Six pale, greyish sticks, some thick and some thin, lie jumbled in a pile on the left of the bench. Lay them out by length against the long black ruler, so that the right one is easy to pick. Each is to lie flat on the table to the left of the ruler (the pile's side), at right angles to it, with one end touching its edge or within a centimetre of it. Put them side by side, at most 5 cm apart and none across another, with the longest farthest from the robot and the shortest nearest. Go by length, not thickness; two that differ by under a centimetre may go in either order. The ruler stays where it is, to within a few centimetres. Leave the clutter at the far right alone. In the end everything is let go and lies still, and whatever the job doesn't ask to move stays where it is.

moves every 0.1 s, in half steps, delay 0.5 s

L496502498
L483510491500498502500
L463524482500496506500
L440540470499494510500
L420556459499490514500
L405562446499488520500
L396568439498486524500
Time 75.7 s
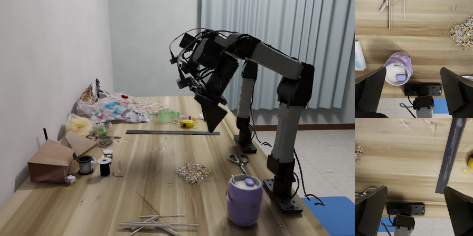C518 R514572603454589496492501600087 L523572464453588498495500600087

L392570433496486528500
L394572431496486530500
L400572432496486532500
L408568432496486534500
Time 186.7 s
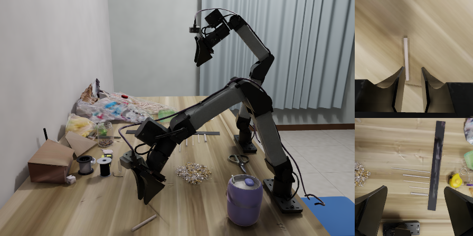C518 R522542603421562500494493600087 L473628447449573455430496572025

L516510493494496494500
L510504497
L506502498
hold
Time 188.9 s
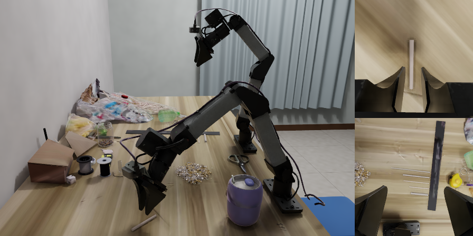C518 R522542603421562500494493600087 L474636444451571449427499568025

L498544494500500494500
L500544494503502492500
L502540496503502492500
L500522498
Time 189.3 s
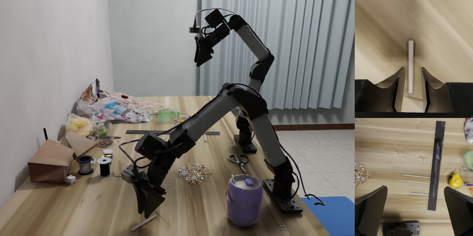C518 R522542603421562500494493600087 L473638444451571449427499568025

L496504502
L494498504
L494498504
L496498504
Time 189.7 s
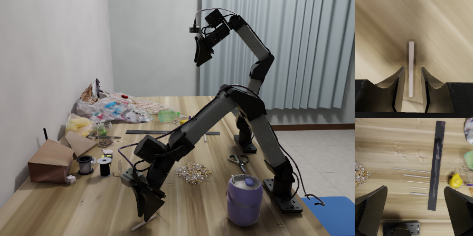C518 R522542603421562500494493600087 L474642443453572449427500568025

L496498504
L496498504
L496498502
hold
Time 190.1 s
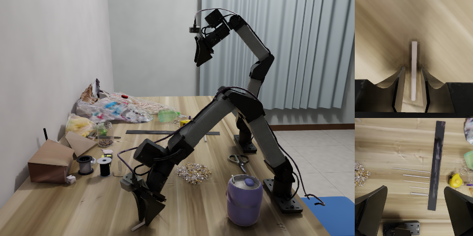C518 R522542603421562500494493600087 L474644442454573449427501568025

hold
hold
hold
hold
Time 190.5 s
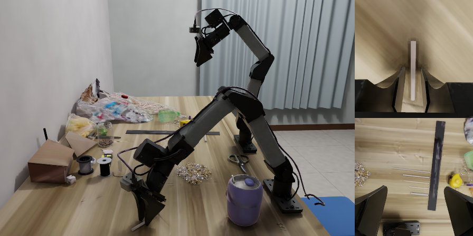C518 R522542603421562500494493600087 L474644443454573450427501569025

hold
hold
hold
hold
L502500500500500500474
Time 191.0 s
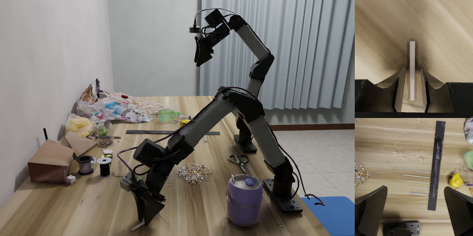C518 R522542603421562500494493600087 L473644443453573450427500569025

L502500500500500500474
L502500500500500500487
L502500500500500500494
L502500500500500500494
L502500500500500500494
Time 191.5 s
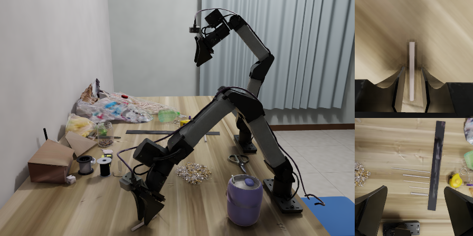C518 R522542603421562500494493600087 L473644443453573450427500569019

L502452500
L502404500
L502406500
L506420502
L514446503
L518468503
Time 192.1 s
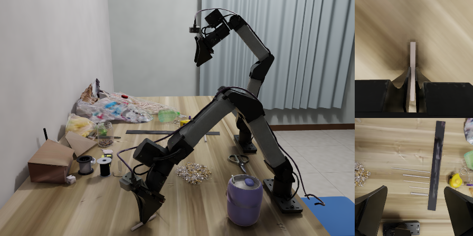C518 R522542603421562500494493600087 L473644443453573450427500569006

L514472503
L510468503
L506468502
L502472500
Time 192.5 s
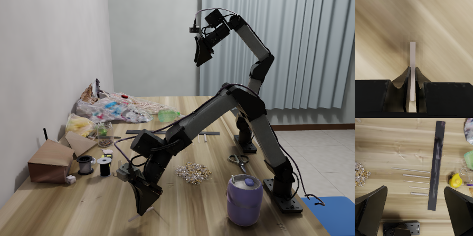C518 R522542603421562500494493600087 L471636442452572450427500569006

L498482500
L498496500
hold
L500504500
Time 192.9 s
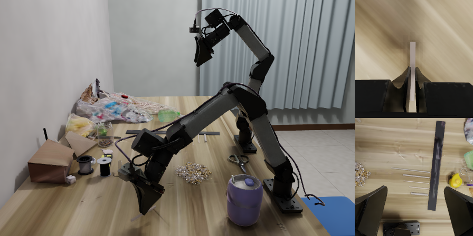C518 R522542603421562500494493600087 L473635443454574450427501569006

L498504500
L498504500
L498504500
L498504500
